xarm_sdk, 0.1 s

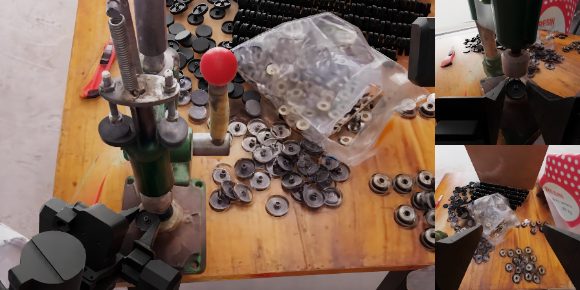R 350 -313 281, 76 -1 -65, -2 -100 -1, 86. L 267 59 74, 77 -52 -37, -57 -82 -3, 27. Camera -34 -21 686, 56 -3 -83, -6 -100 0
right.set_servo_cartesian([349.9, -312.8, 281.3, -178.7, -49.3, -2.1])
right.set_gripper_position(849)
left.set_servo_cartesian([267.5, 59.2, 74.0, -175.7, -68.0, -38.4])
left.set_gripper_position(268)

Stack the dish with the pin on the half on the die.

right.set_servo_cartesian([349.8, -312.8, 281.1, -178.7, -49.3, -2.1])
right.set_gripper_position(850)
left.set_servo_cartesian([282.1, 49.0, 72.0, -175.1, -67.7, -39.1])
left.set_gripper_position(214)
